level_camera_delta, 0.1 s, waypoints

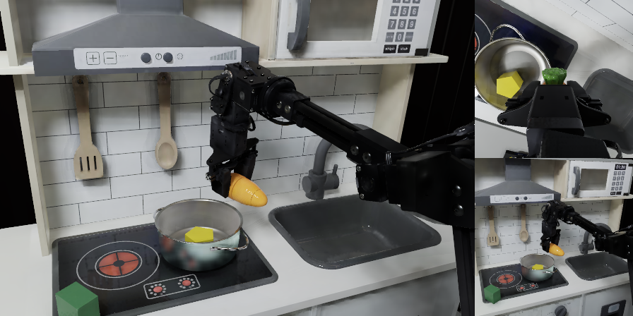R 3 260 547, -3 99 16, 66 -10 75, 34. Camera 356, 2 38 93, 100 -4 0

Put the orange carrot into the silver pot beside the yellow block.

R475495491500497499466
